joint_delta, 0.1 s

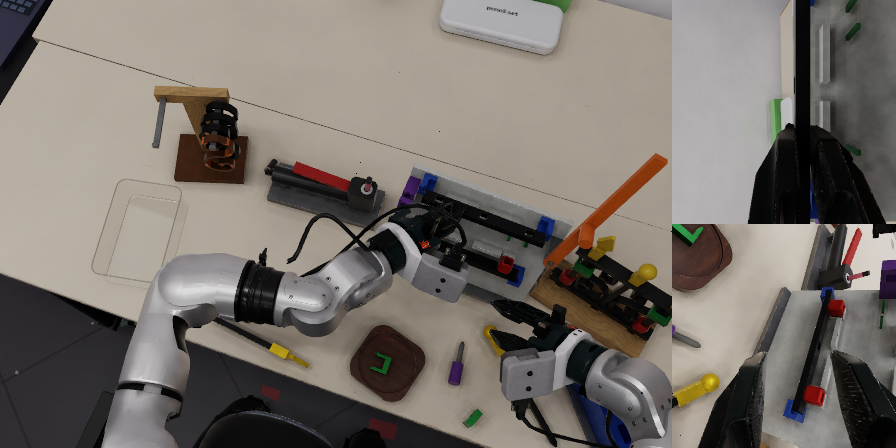R joints -84 -86 97 22 33 -60 39, 298 -169 151, 29 77 -57, 64 29 71, 38. L joints -86 28 -69 -7 -3 51 -12, 398 -81 198, 77 -56 -31, -35 3 -94, 8. Camera 75 -34 922, 34 12 -93, 32 -95 0

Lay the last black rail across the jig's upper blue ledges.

R500500500500500500500501 L498494498500501517500492
